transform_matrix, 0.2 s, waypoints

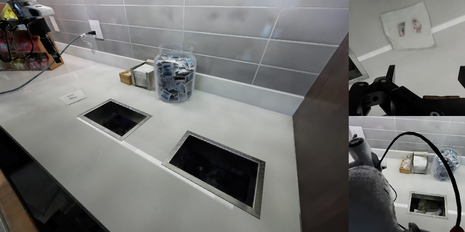R 498 270 191, 11 -4 -99, 35 94 0, 88. Camera 227 -578 403, 66 43 -61, 56 -83 2
matrix: -0.929 0.354 0.110 0.498 0.351 0.935 -0.045 0.270 -0.118 -0.003 -0.993 0.191; gripper: 0.088

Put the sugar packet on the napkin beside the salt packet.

matrix: -0.928 0.355 0.111 0.497 0.352 0.935 -0.046 0.269 -0.121 -0.004 -0.993 0.190
